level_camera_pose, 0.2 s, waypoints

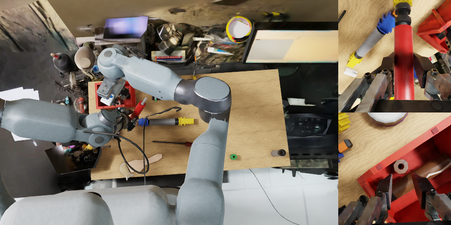R -204 1255 253, -9 98 -20, -91 1 42, 31. L -127 1178 177, 27 92 28, -70 -1 72, 26. Camera 1460, 0 99 16, 100 0 0
R449814313491598480409501542031 L468794294527592528430499572026

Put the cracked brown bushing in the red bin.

R449814314491598481409500542033 L468794294527592528430499572000
